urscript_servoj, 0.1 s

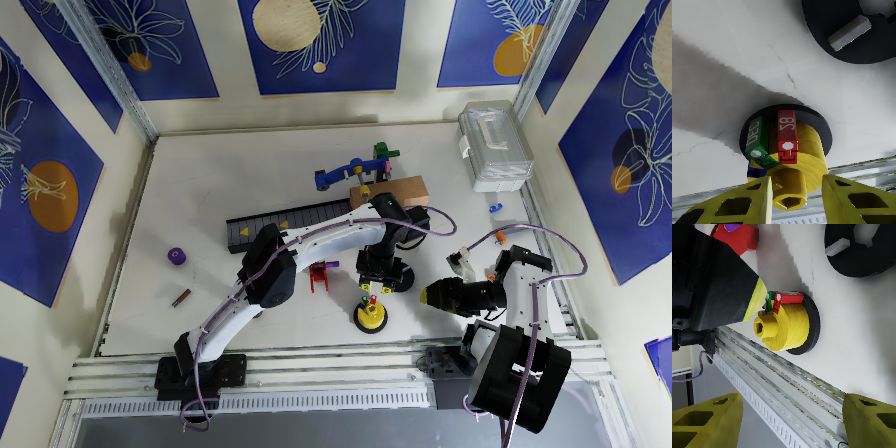R joints -26 54 28 -81 -51 -34, 110 -213 115, 16 77 -61, 8 -63 -77, 50. L joints -64 139 127 -87 11 -49, 160 -101 79, -24 4 -97, -23 -97 1, 23. Camera -196 -23 941, 53 1 -85, -3 -100 -3
servoj([-0.4489, 0.9505, 0.4890, -1.4069, -0.8830, -0.6010]) # right
rq_move(118) # right
servoj([-1.1165, 2.4193, 2.2211, -1.5162, 0.1934, -0.8609]) # left
rq_move(192) # left

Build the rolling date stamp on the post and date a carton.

rq_move(117) # right
servoj([-1.1143, 2.4414, 2.2453, -1.5475, 0.1891, -0.8507]) # left
rq_move(195) # left
